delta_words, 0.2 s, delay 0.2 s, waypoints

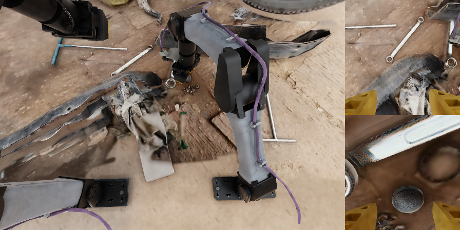R 66 563 375, 7 100 -6, 56 1 83, 51. L -190 292 315, 5 85 52, 100 -1 -9, 49. Camera 584, 2 94 33, 100 -2 0

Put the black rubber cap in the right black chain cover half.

R right 1 down 8 away 3 tipaway 1 open 1 L cw 1 open 1
